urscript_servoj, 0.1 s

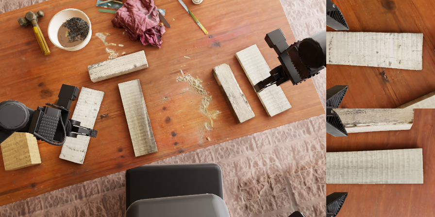R joints 65 -135 -39 -84 -116 57 -2, 452 -353 63, 0 -1 -100, 41 -91 0, 108. L joints 77 100 59 -117 136 58 51, 280 339 59, -1 0 -100, -20 -98 0, 108. Camera 207 0 945, 17 4 -98, 1 -100 -4
servoj([1.1264, -2.3536, -0.6747, -1.4597, -2.0201, 0.9978, -0.0388]) # right
rq_move(0) # right
servoj([1.3422, 1.7407, 1.0312, -2.0486, 2.3704, 1.0150, 0.8866]) # left
rq_move(0) # left

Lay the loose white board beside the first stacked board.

servoj([1.3301, 1.7263, 1.0401, -2.0341, 2.3427, 1.0646, 0.8565]) # left
